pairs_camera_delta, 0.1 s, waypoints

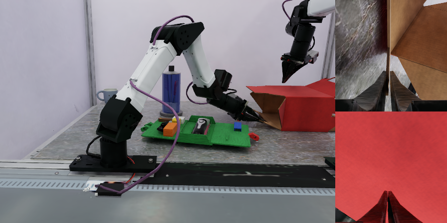R 444 -121 952, -8 88 47, 62 41 -67, 0. L 332 29 914, 90 39 18, 42 -87 -26, 3. Camera 300, 0 -96 -26

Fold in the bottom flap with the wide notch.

R: position x=+9 y=+2 z=+4 rotation rx=+0.1 ry=+2.7 rz=-2.1 | L: position x=+0 y=+3 z=+2 rotation rx=+0.5 ry=-1.9 rz=+1.0 grip=-3
